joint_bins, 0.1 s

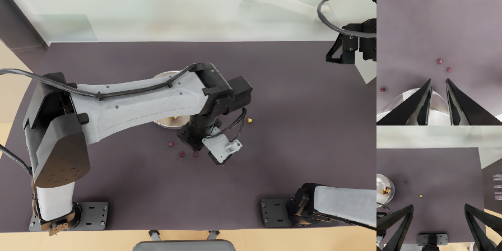R joints -14 78 99 -84 -6 -12, 279 -357 310, 47 0 -88, 0 -100 0, 98. L joints -62 120 101 -74 -1 71, 182 -35 87, -1 5 -100, -72 69 5, 29. Camera -33 -2 617, 45 -2 -89, -2 -100 1

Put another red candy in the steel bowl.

128 128 128 128 128 128 255 128 130 120 138 127 128 77
